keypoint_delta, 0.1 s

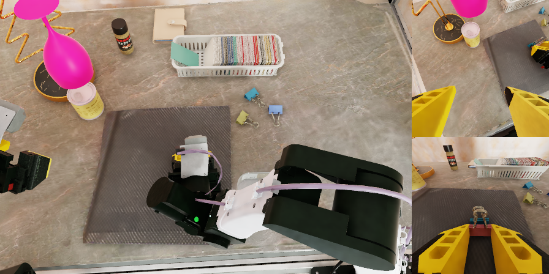R -37 677 296, -11 41 91, 99 1 11, 31. L -328 537 239, 22 82 53, 93 -1 -37, 80. Camera 703, -1 89 45, 100 1 0

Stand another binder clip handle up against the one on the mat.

R501511500504504498492503498 L500500500504500498496501501
